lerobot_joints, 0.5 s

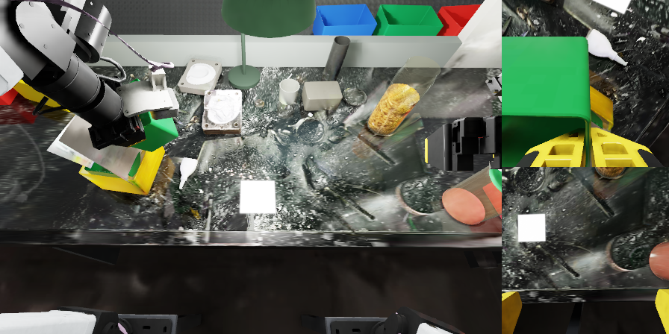R joints -22 70 80 -73 -11 -19, 257 -319 260, 47 1 -88, 0 -100 -1, 94. L joints -6 90 88 -73 2 60, 329 212 208, 26 -5 -96, -88 -42 -22, 3. Camera 59 -1 553, 50 1 -87, 1 -100 0
{"right_j1.pos": -21.7, "right_j2.pos": 69.7, "right_j3.pos": 79.6, "right_j4.pos": -73.4, "right_j5.pos": -10.6, "right_j6.pos": -18.7, "right_grip.pos": 100, "left_j1.pos": -5.7, "left_j2.pos": 90.1, "left_j3.pos": 88.3, "left_j4.pos": -72.7, "left_j5.pos": 1.7, "left_j6.pos": 59.6, "left_grip.pos": 3}

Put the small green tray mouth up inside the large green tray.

{"right_j1.pos": -21.7, "right_j2.pos": 69.7, "right_j3.pos": 79.6, "right_j4.pos": -73.4, "right_j5.pos": -10.6, "right_j6.pos": -18.7, "right_grip.pos": 100, "left_j1.pos": 1.4, "left_j2.pos": 96.0, "left_j3.pos": 94.9, "left_j4.pos": -81.0, "left_j5.pos": -7.3, "left_j6.pos": 87.7, "left_grip.pos": 0}
